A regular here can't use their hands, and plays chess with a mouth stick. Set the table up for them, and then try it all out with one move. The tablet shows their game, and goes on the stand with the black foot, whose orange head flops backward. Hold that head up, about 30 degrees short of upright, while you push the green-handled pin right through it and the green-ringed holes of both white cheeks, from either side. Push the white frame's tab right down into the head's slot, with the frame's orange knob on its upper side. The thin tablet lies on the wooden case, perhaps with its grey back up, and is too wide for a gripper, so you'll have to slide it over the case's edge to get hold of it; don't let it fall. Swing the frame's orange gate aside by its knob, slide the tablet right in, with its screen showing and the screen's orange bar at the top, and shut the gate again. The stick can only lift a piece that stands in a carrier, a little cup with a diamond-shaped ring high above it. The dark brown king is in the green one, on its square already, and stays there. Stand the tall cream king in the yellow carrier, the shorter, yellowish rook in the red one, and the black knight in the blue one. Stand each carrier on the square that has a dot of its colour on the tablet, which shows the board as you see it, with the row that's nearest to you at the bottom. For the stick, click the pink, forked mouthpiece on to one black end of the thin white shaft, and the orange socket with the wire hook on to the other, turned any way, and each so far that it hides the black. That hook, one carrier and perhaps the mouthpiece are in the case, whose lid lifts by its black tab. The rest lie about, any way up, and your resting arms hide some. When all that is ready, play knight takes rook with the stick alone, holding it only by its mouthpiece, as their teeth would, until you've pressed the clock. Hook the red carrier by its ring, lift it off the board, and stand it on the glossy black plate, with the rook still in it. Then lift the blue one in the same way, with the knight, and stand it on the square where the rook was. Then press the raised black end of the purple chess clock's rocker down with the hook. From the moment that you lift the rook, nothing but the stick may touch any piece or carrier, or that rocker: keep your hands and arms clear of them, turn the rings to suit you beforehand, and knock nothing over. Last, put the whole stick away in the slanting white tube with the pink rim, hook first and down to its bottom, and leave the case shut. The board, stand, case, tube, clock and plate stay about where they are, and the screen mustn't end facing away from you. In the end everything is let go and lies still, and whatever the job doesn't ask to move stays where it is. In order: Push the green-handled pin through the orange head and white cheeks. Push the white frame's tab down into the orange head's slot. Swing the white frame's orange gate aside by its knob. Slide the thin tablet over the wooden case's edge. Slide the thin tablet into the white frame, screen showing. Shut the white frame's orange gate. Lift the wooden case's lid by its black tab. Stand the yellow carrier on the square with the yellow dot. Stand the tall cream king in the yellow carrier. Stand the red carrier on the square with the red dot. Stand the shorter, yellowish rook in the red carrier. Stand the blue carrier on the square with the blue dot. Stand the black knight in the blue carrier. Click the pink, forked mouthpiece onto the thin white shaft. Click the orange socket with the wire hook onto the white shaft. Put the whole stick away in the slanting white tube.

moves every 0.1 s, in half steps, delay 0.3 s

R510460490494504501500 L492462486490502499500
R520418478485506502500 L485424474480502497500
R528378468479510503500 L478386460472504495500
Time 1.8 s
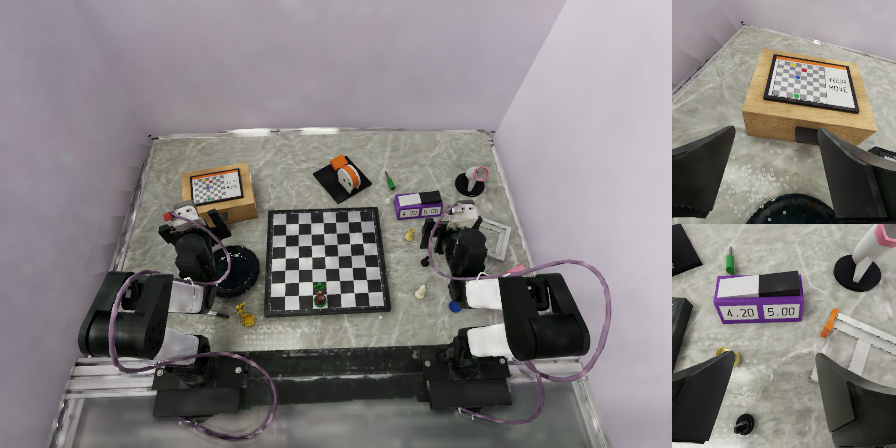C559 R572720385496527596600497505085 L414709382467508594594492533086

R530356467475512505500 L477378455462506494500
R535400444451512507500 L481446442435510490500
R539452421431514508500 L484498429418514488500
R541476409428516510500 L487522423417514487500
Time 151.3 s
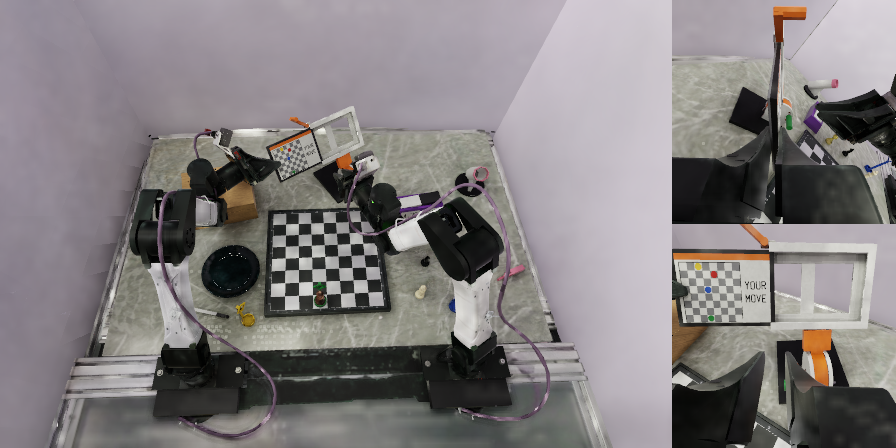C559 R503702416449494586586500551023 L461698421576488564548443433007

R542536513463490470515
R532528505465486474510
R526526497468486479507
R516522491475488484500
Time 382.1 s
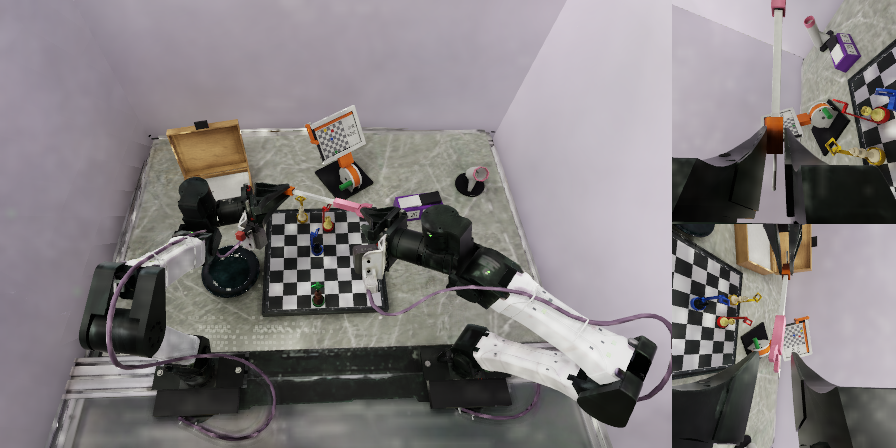C559 R511664353417531546492411546033 L474678379598499521509594466015

R487528526504508495500
R488530523503508494500
R490530524503508494500
R492530523503508494500
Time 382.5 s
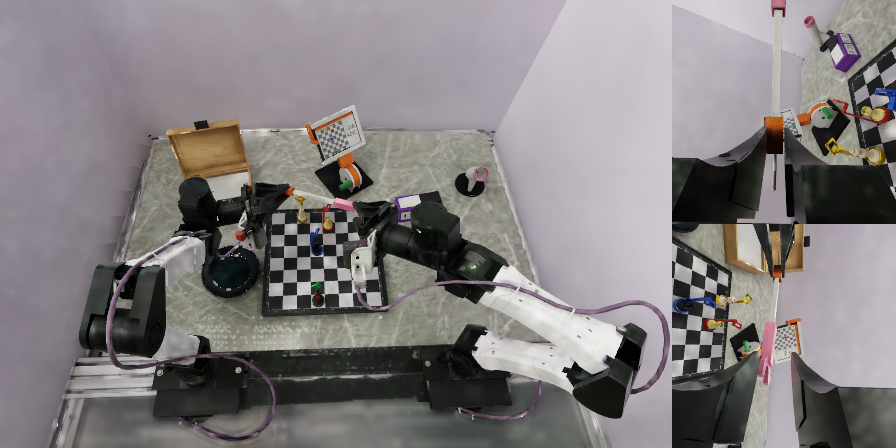C559 R507663356417529548492409542033 L474678379598499521509594466015

R497528520502508495500
R500524516502508495500
R503524514500506496500
R505524513500506496500
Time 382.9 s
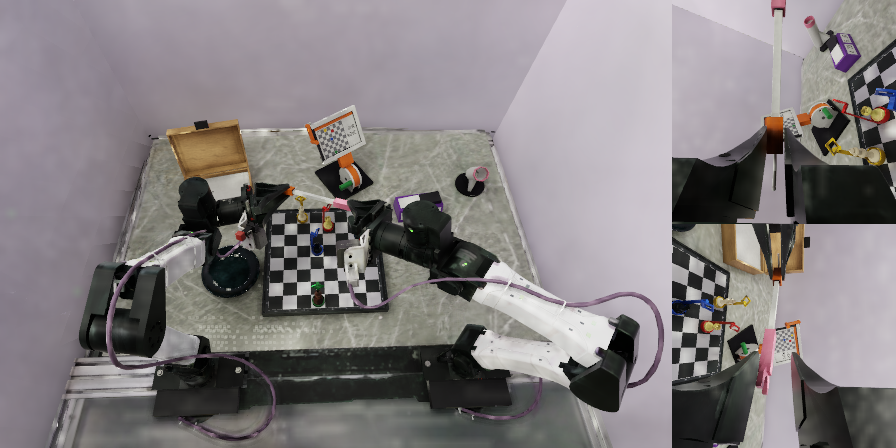C559 R505665358417529548491409540033 L474678379598499521509594466015

R505524513500506496500
R505526513500508496500
R505526513500506496500
R506522510498506497500
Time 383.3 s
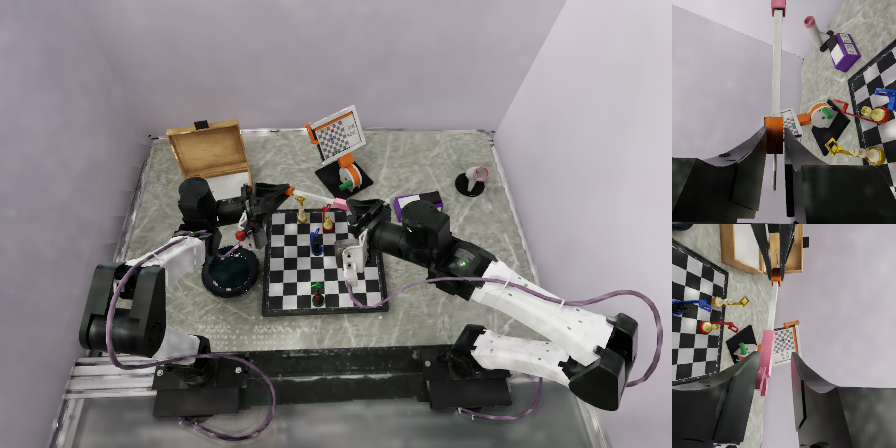C559 R504665358417529548491409540033 L474678379598499521509594466015

R504510507
R504500503
hold
hold
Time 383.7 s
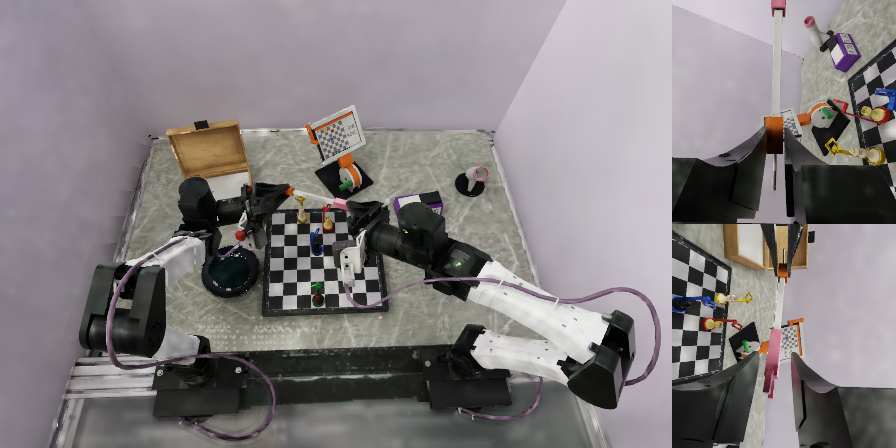C559 R504668359419531550490409540033 L474678379598499521509594466015

hold
hold
hold
R494508510503500501500
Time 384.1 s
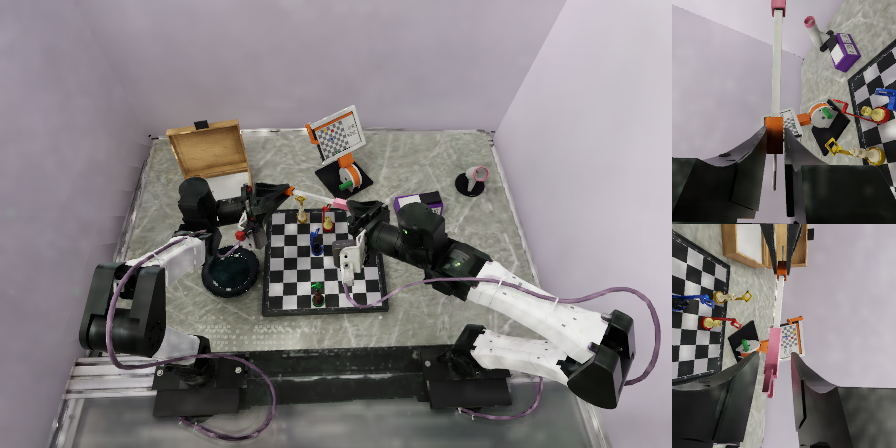C559 R505668359419530551491409540033 L474678379598499521509594466015

R487514518506500503500
R484516525506500503500
R481514527506500503500
R481504524508498502500
R484498520508498502500
R488496516506498503500
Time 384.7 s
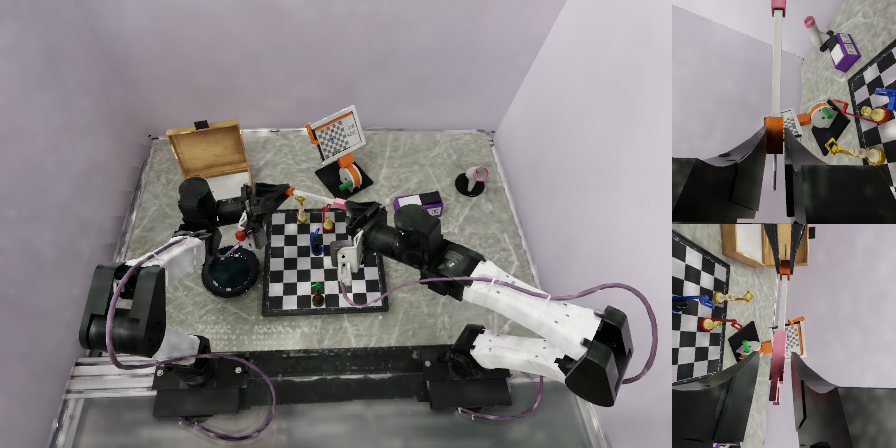C559 R504671361420530551491408539033 L474678379598499521509594466015

R487500514
R487502514
R485506515
R488506511
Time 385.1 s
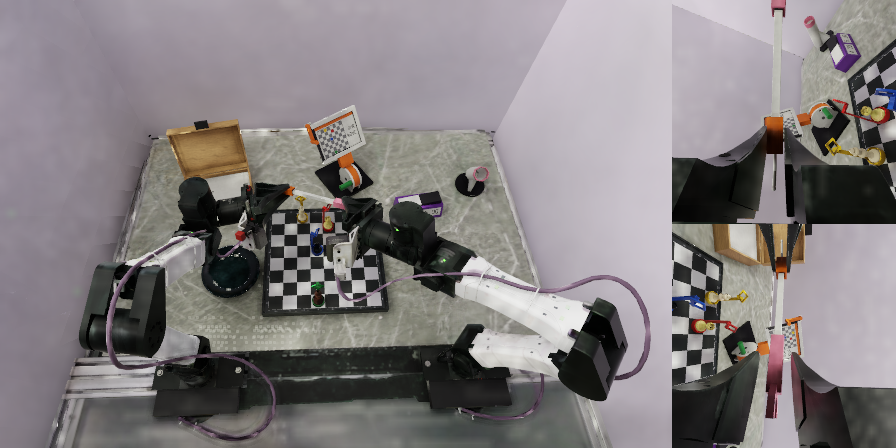C559 R502671365420527553493407537033 L474678379598499521509594466015

R490502506502494499500
R491496500502494499500
R492496498502494499500
R492496498
